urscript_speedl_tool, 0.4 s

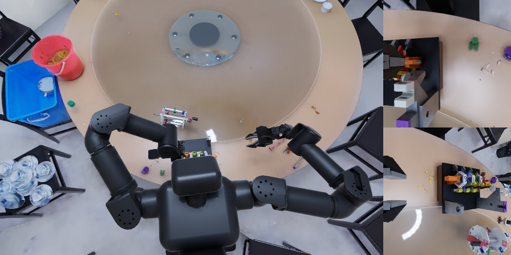R 292 1037 277, -64 76 -6, -9 0 100, 33. L -81 1067 201, 12 99 1, -10 0 100, 0. Camera 1258, -2 94 33, 100 2 0

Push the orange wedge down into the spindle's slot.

speedl(in_tool([0.000, 0.000, 0.000, 0.00, 0.00, 0.00]), a=5) # right
rq_move(174) # right
speedl(in_tool([-0.008, 0.001, 0.028, 0.00, 0.18, 0.00]), a=5) # left
rq_move(255) # left
